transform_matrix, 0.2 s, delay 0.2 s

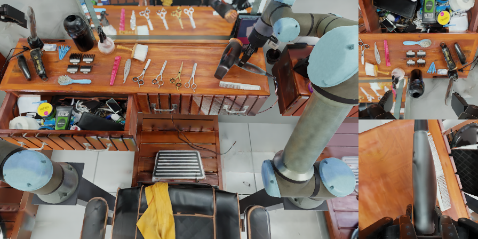R 545 -269 88, -16 26 -95, -87 41 26, 35. L 382 521 423, 48 -1 -88, 1 100 0, 88. Camera -162 24 925, 44 -1 -90, 2 -100 2
right matrix: -0.463 -0.873 -0.156 0.545 -0.871 0.415 0.263 -0.269 -0.165 0.257 -0.952 0.088; gripper: 0.035
left matrix: -0.879 0.013 0.476 0.382 0.010 1.000 -0.009 0.521 -0.476 -0.003 -0.879 0.423; gripper: 0.088

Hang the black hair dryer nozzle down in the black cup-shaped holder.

right matrix: -0.723 -0.672 0.158 0.551 -0.690 0.714 -0.123 -0.406 -0.030 -0.198 -0.980 0.117; gripper: 0.000
